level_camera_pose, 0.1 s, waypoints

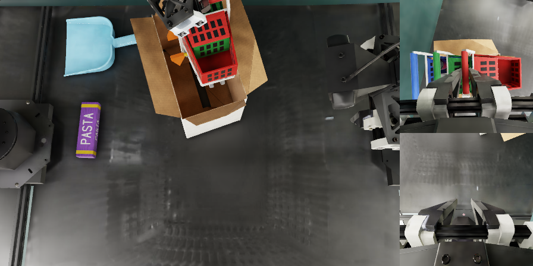R 229 524 167, -17 99 1, 1 -1 100, 25. L -10 474 329, 50 85 14, 27 0 -96, 10. Camera 802, -3 97 24, 100 3 0
R557631292483599501501499600025 L498619332550585514527500404010

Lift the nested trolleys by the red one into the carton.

R557631292482598500502500600026 L497629332549586513525500403000
